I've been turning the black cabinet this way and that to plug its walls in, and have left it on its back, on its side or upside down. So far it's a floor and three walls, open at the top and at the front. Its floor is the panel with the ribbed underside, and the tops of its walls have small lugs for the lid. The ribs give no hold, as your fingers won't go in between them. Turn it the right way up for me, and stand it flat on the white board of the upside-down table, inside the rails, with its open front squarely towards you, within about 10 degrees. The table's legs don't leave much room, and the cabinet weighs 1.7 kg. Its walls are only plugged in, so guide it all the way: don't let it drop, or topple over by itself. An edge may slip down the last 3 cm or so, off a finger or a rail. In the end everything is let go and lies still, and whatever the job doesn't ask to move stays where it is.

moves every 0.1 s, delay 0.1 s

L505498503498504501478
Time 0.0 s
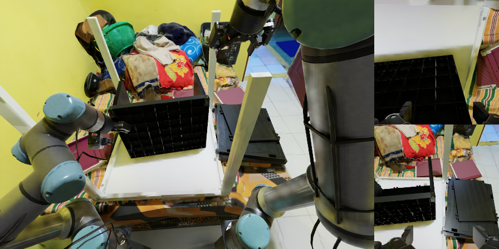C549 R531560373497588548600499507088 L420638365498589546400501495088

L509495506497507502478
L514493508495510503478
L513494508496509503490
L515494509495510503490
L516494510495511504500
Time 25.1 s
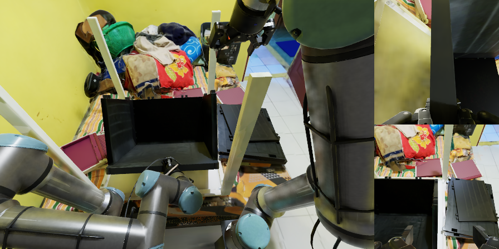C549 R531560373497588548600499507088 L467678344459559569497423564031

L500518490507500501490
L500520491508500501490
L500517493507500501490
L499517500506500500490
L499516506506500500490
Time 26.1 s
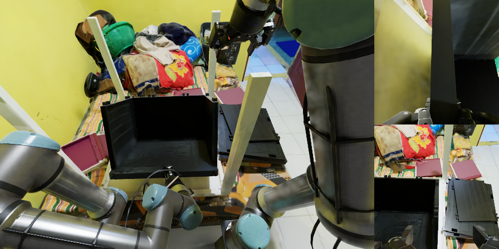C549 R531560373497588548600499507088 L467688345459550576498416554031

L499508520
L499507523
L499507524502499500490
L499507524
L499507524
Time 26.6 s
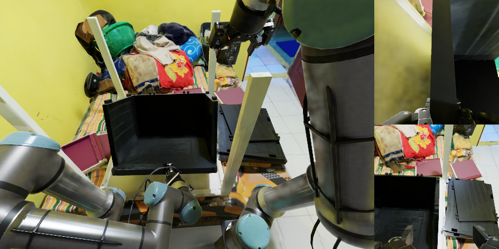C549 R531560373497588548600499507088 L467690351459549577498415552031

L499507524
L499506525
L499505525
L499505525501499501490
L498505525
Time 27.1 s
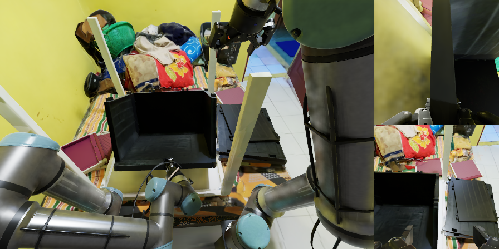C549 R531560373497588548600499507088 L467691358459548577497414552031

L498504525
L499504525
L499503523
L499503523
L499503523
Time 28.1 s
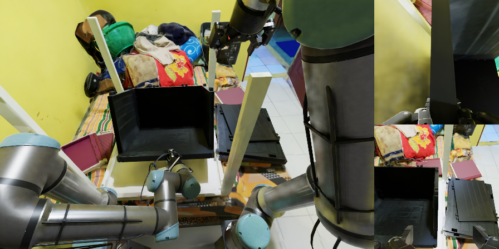C549 R531560373497588548600499507088 L466693373458547578498414551031

L499503523
L499503517
L499503516
L499502515
L499502515501499500490
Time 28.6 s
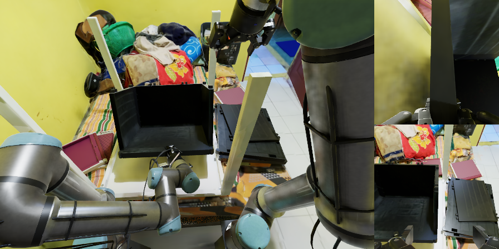C549 R531560373497588548600499507088 L466694378458546578498414550031

L500502514
L500502514
L500502513
L500501512
L500501511
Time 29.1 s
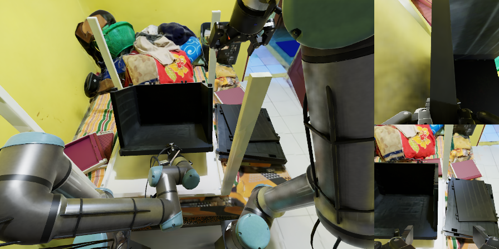C549 R531560373497588548600499507088 L465695382457546578498413550031

L500501510
L500501509
L500501508
L500501507
L500501507
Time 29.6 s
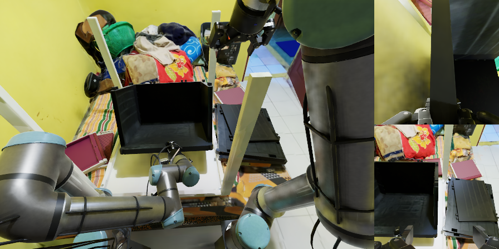C549 R531560373497588548600499507088 L465695384457546578498413550031

L500501506
L500501506
L500501506
L500501505
L500501505
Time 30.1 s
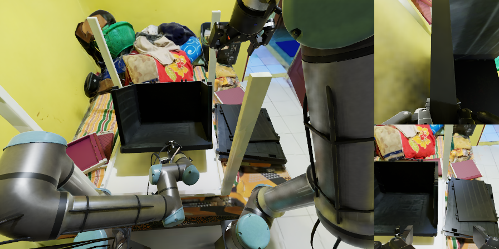C549 R531560373497588548600499507088 L465695386457546578498413550031

L500501505
L500501505
L500501505
L500501505
L500501505
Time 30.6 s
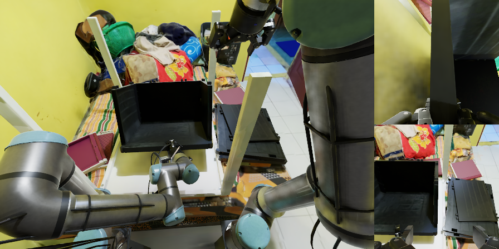C549 R531560373497588548600499507088 L465695387457546578498413550031

L500500505
L500500504
L500500503
hold
hold
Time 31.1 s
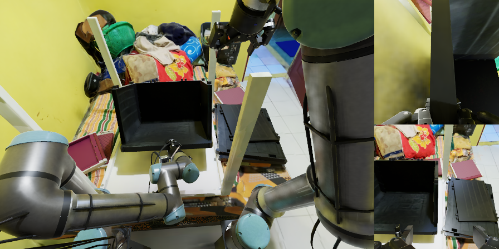C549 R531560373497588548600499507088 L465695388457546578498413550031

hold
hold
hold
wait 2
L500505496500500500540
L500511493500500500540
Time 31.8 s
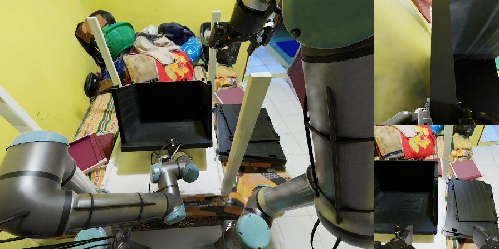C549 R531560373497588548600499507088 L465696388457546578497413549031

L501515491500500500540
L501519489499500500540
L501521489499500500540
L501522488498500500536
L501522488498500500520
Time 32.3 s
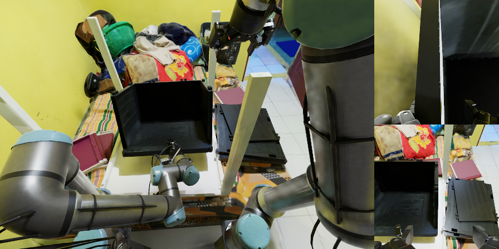C549 R531560373497588548600499507088 L466700385457546578497413550071

L501523488498500500517
L501518490498500500514
L501518491
L501519491498500500500
L501520491497500500500
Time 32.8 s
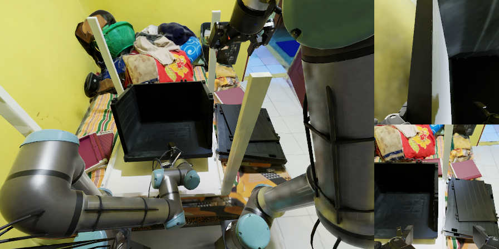C549 R531560373497588548600499507088 L466707382457548577497414552088

L501522490497500500500
L501523490497500500500
L500518492
L500519492497500500500
L500519493
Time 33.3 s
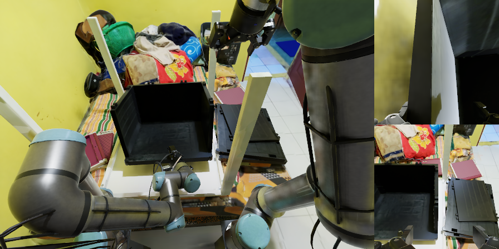C549 R531560373497588548600499507088 L466713380457550575497416554088

L501521493497500500500
L501521493497501500500
L501520493497501500500
L501519493497501500500
L500514494
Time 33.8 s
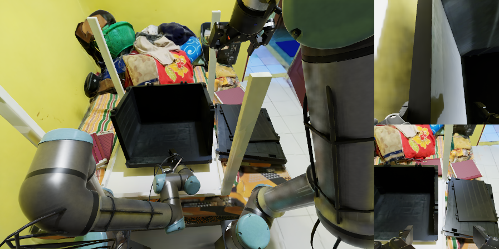C549 R531560373497588548600499507088 L467718378458552574497417556088

L500513495
L500512496498500500500
L500512496
L500512496498500500500
L500512496
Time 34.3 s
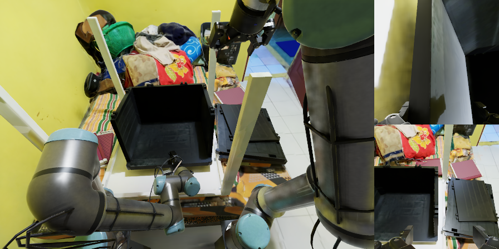C549 R531560373497588548600499507088 L467722377458554573497418558088

L500511497498500500500
L500510497
L500509497
L500508497498500500500
L500507497
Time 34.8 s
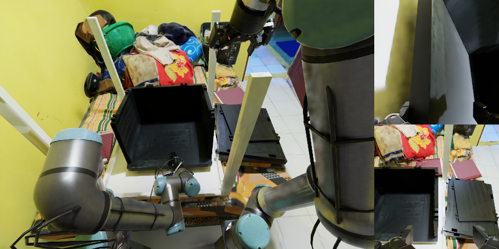C549 R531560373497588548600499507088 L467725376458555572496419559088

L500506498
L500506498
L500505498
L499505498
L499505498499500500500
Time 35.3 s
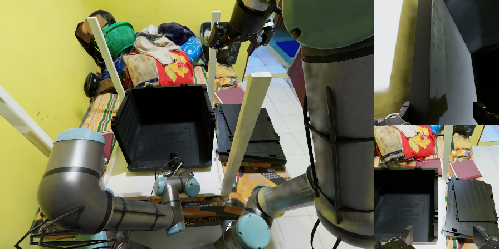C549 R531560373497588548600499507088 L467726376458555572496420560088

L499505498
L499505498
L500505499498500500500
L500505499
L500505499
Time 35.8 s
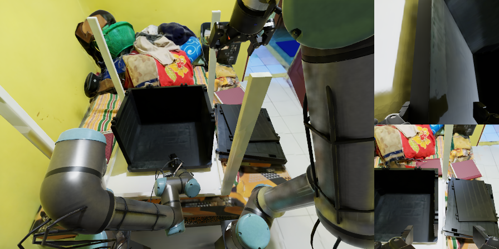C549 R531560373497588548600499507088 L467727376458556571496420561088

L500504499
L500504499
L500503499
L500502499
hold
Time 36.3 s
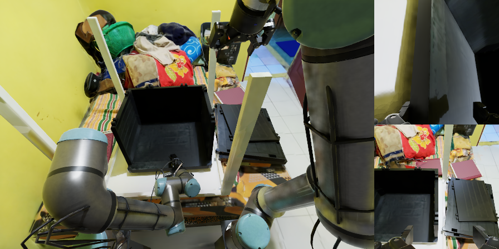C549 R531560373497588548600499507088 L467729376458557571496421561088

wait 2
L500501496
L500502493
L500501489
L500500487
L500498484
L500497481
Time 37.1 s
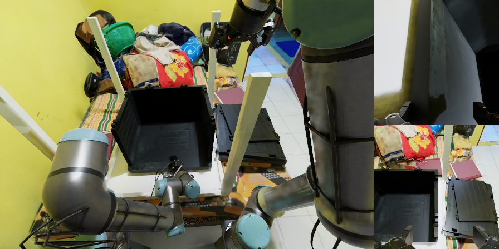C549 R531560373497588548600499507088 L467729373458557571496421561088

L501493481
L502490481
L503486481
L503487484
L504485486
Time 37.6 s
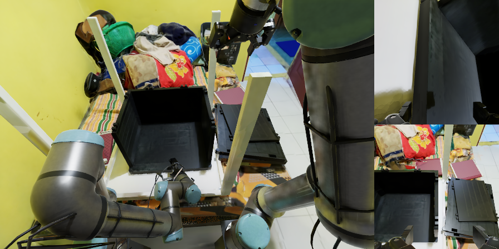C549 R531560373497588548600499507088 L468727367458557571496421561088

L505483487
L506481487
L507480487
L507479487
L506483489
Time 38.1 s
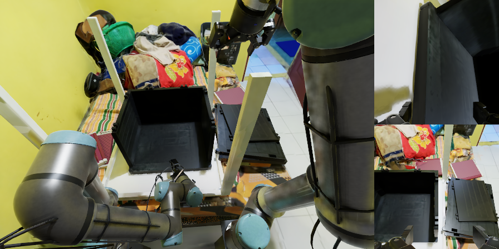C549 R531560373497588548600499507088 L470721363458557571496421561088

L504487492
L502492495
L501495498
L501497499
hold
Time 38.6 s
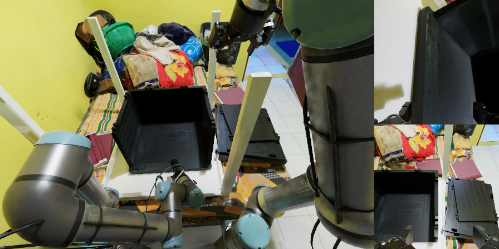C549 R531560373497588548600499507088 L471719362458557571496421561088

hold
hold
hold
hold
hold
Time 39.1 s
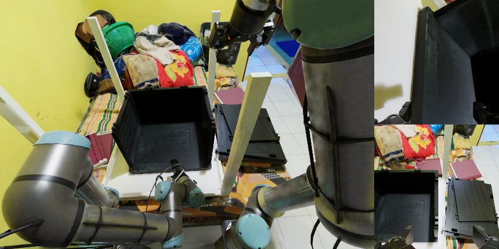C549 R531560373497588548600499507088 L471718362458557571496421561088

hold
hold
hold
hold
hold
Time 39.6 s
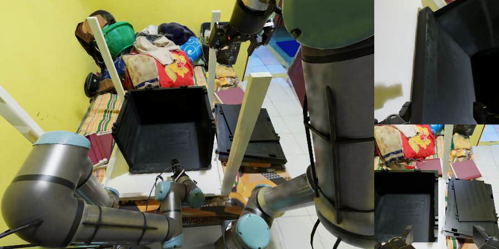C549 R531560373497588548600499507088 L471718362458557571496421561088

hold
hold
hold
hold
hold
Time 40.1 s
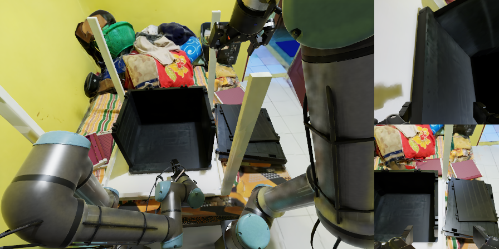C549 R531560373497588548600499507088 L471718362458557571496421561088

done
